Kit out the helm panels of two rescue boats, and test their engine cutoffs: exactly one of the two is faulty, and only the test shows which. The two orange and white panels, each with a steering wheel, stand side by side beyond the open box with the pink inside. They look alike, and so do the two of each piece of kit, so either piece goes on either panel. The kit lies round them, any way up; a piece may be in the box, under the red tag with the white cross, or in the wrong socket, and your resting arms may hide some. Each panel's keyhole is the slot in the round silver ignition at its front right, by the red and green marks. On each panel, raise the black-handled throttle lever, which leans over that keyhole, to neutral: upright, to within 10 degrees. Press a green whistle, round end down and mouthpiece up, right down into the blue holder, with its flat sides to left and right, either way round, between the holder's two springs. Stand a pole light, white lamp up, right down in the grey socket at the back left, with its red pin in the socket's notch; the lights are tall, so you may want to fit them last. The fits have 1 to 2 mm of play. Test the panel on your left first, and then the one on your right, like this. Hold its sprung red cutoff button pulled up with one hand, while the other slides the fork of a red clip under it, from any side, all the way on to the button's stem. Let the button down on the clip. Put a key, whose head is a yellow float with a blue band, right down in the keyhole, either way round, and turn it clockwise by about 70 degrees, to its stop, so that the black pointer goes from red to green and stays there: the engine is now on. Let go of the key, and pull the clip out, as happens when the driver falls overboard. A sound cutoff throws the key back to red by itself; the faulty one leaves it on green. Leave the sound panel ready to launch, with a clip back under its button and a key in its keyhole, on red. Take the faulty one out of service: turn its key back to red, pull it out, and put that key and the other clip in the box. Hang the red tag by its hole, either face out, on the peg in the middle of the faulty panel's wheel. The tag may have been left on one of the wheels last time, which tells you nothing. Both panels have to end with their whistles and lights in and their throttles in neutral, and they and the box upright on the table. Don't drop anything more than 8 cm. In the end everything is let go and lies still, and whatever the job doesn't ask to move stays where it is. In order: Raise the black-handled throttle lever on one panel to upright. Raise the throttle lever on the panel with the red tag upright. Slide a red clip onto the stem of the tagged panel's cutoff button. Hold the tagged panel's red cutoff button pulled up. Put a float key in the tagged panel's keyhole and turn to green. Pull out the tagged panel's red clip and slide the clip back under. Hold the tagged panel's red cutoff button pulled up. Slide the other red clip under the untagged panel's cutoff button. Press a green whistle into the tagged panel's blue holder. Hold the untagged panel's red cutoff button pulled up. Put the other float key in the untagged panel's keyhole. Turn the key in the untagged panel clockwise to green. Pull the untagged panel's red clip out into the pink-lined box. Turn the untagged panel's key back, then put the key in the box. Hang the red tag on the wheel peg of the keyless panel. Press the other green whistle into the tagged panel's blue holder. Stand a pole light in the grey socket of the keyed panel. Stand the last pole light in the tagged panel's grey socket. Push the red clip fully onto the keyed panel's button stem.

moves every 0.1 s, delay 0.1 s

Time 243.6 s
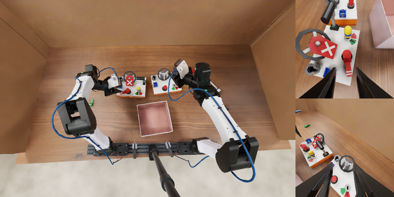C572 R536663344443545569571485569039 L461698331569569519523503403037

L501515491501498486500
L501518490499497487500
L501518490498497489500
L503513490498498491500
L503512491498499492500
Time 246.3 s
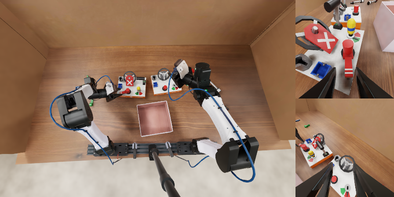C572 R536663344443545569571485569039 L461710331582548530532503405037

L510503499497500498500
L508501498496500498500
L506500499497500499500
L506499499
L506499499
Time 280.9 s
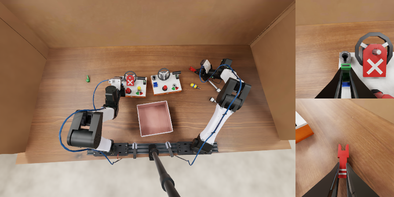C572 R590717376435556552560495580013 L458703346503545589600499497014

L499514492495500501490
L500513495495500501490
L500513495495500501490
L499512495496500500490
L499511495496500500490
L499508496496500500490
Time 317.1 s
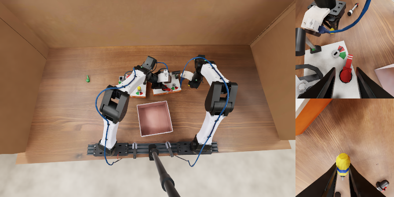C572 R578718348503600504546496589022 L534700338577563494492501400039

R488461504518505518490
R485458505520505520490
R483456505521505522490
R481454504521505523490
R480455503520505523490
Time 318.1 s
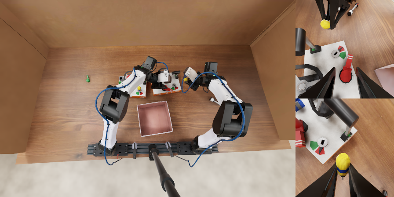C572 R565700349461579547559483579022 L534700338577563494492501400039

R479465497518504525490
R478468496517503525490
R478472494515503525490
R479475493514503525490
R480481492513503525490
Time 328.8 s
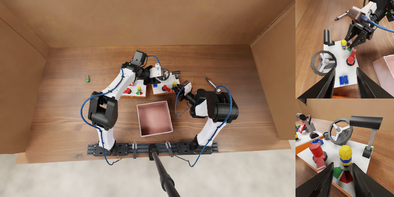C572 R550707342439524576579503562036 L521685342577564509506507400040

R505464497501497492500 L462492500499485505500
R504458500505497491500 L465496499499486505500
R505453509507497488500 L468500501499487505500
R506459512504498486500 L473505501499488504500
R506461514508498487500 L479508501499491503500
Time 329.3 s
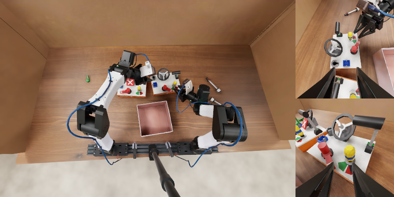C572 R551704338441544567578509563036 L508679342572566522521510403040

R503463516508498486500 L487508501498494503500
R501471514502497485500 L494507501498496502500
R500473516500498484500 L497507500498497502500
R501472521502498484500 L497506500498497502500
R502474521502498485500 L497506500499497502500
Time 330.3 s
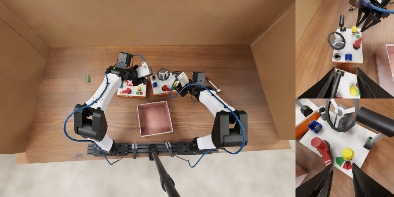C572 R550703340459578547576501565036 L503681342568568526527510404040

R499485516500499492500
R500484516501499492500
R500484516501499493500
R501483516504499496500
R500482515507500499500
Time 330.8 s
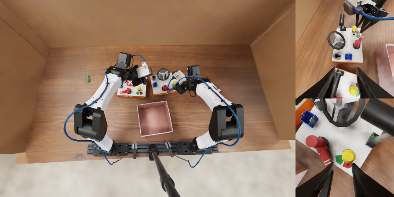C572 R549705341469588536575500566036 L503681342568568526527510404040

R500482513507499500500
R498482512507499501500
R498482512507499502500
R497482512508499502500
R498483511507499502500
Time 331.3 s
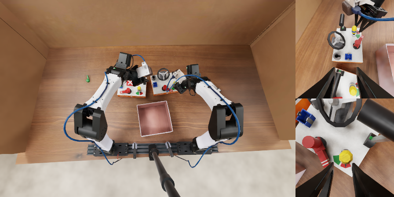C572 R550704343471589536575497566036 L503681342568568526527510404040

R498486507505499502500
R498488505504499502500
R498490503503500502500
R499492502503500502500
R500495501
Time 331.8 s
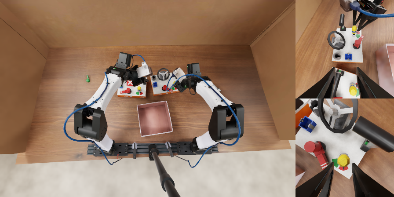C572 R549701345470587540574495567036 L503681342568568526527510404040

hold
R501502498
R502502499
R501502498
R501502498
R501502498
R501502498
R501503498
R500502498
R500502498
R500508501499500497500
R499514503499499494500
R499518504499499494500
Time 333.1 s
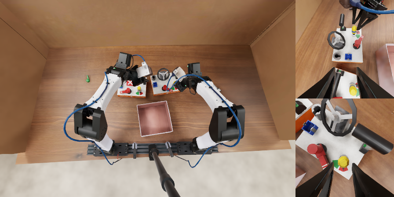C572 R549700345469585542574494567036 L503681342568568526527510404040

R498523504498499495500
R497525502497499496500
R498525500496499496500
R498521497496499496500
R499519496495499497500
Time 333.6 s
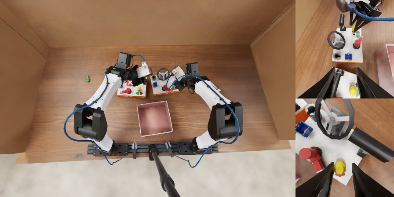C572 R548702348471585544574491567036 L503681342568568526527510404040

R499517496496500497500
R499517496496500497500
R499517496496499497500
R499517495496499497500
R500514496496500498464
R500508497498500498464
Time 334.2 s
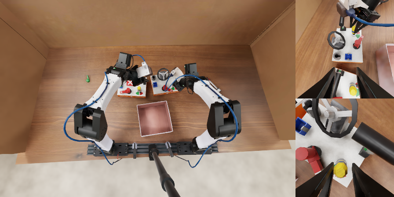C572 R547705347472586542574492567029 L503681342568568526527510404040

R501504499499500499479
R501504499499500499479
R501504500499500499479
R501504499
R501504499
R501503500499506499490
R501503500499512499490
R502503499499519499490
R502503499499524500490
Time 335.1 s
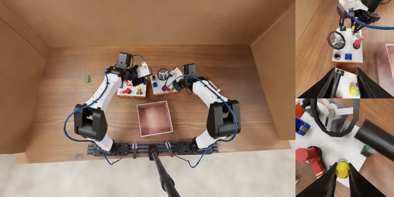C572 R547706347475587542577491564022 L503681342568568526527510404040

R502503499499527501490
R503503499499528501490
R503504499499529502490
R503504499499530502490
R503504498499530502490
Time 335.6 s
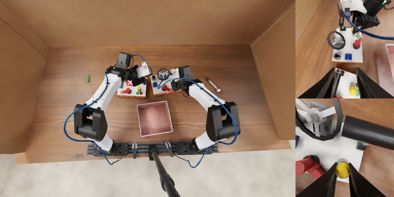C572 R547706347490587548592490538022 L503681342568568526527510404040

R503504498499530502490
R504504499499530502490
R504503499499530503490
R503503499499530503490
R503503499498530503490
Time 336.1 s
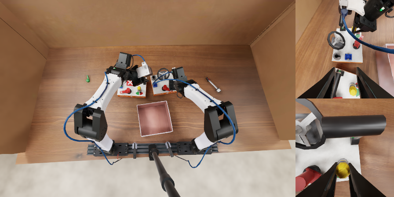C572 R548706347508586550599490501022 L503681342568568526527510404040

R503503499499530502490
R502503499499529502490
R502503499500529502490
R502503499500529503490
R502503499500527503490
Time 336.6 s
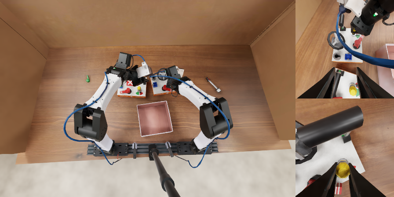C572 R548706347525586544594489468022 L503681342568568526527510404040

R502502500500525503490
R501502500500522503490
R501502500501519502490
R501502500501516502490
R501502500500514502490
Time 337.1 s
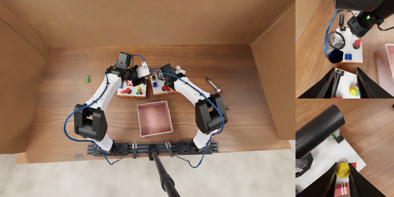C572 R548706347533586538584490447022 L503681342568568526527510404040

R500502500500510502490
R500503500500506502490
R500503500499504502490
R501503499498502501490
R501503499
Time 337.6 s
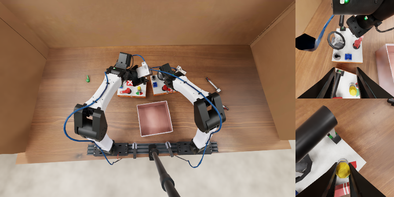C572 R549706347536586535580491440022 L503681342568568526527510404040

R500503500
R500503500499501501531
R500503500499501501531
R500501499499501501523
R501492503
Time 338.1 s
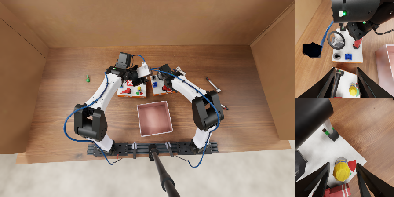C572 R549709346536588531579489440051 L503681342568568526527510404040

R501489505504500501500
R500489504504500500500
R497476502505500501500
R496463500506500501500
R495460500505498501500
R492463502505496501500
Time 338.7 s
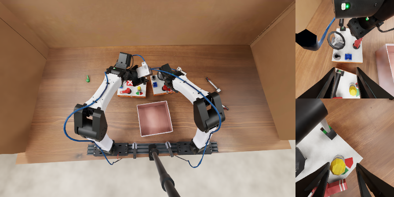C572 R549705344536588531579489439051 L503681342568568526527510404040

R493474502503492500500
R495482500501488499500
R495484500500483499500
R495484499499480499500
R496486496498476499500
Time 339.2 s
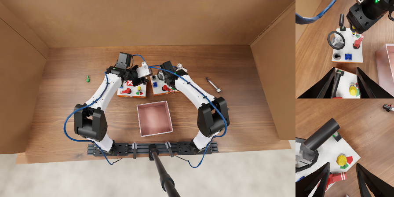C572 R548697345532587536584491447051 L503681342568568526527510404040

R497490493497474498500
R497493492496471498472
R499494492496470498472
R499495492495470498486
R499496492496469498500
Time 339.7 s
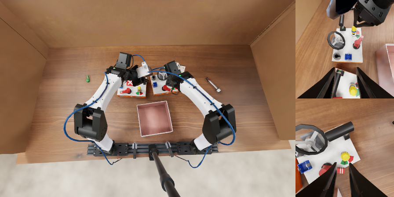C572 R546692344520588543596490475024 L503681342568568526527510404040

R497498492496469499500
R497499491496468499500
R496500491496468499500
R496501492497468499500
R496503492497468500500
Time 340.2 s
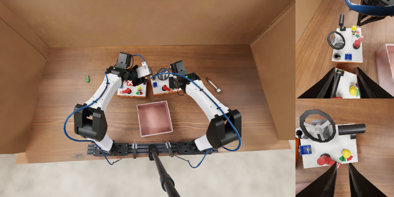C572 R545691342504590543598489513023 L503681342568568526527510404040

R495504491497467500500
R495505491498467500500
R494505491498467501500
R494507491498468501500
R494508492498468501500
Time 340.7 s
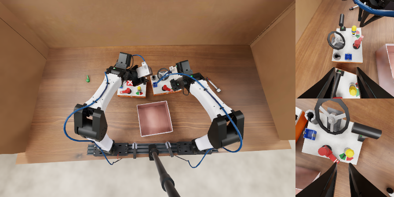C572 R545692341492592539589489544023 L503681342568568526527510404040

R494511491498469501500
R494514491497469501500
R494517491496471500500
R494519491495472500500
R494517494496474501500
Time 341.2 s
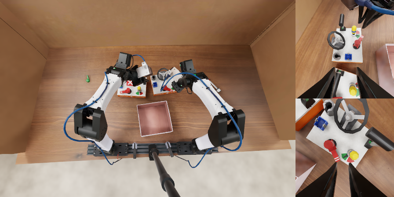C572 R544695338479593532567490573023 L503681342568568526527510404040

R494514497497476502500
R494509500499482502500
R494507501499483502500
R494507501499483502500
R495507502499485503500
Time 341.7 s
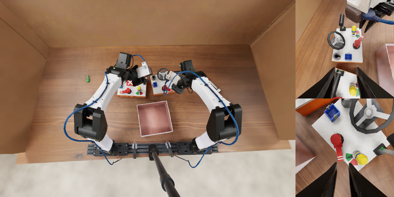C572 R543699337474594524551492586023 L503681342568568526527510404040

R496505502499489503500
R496503502499493503500
R496501502500495503500
R496502502499497503500
R497502501499497502500
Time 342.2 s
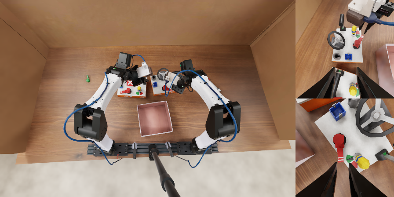C572 R543700337472594521543493590023 L503681342568568526527510404040

R498502501
hold
hold
hold
R499503500499496500500
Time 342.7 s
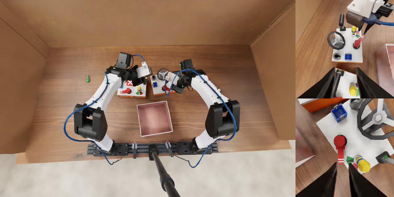C572 R542700337470593520541494591023 L503681342568568526527510404040

R499506500499492500500
R499507500500491500500
R499507500500490500500
R498506500500489500500
R498504500500492500500
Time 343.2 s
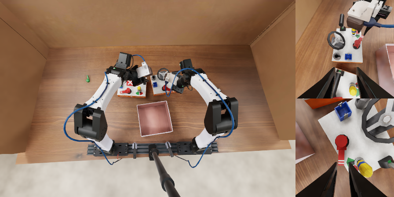C572 R542702337468593515532496595023 L503681342568568526527510404040

R499502500500495500500
hold
hold
hold
hold
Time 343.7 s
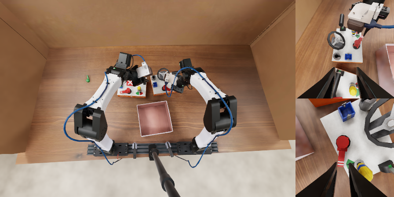C572 R541703337467593514527496596023 L503681342568568526527510404040

hold
R497507497500504500500
R493513495501508499500
R493518494499508499500
R495520489497506498500
R494516492498504498500
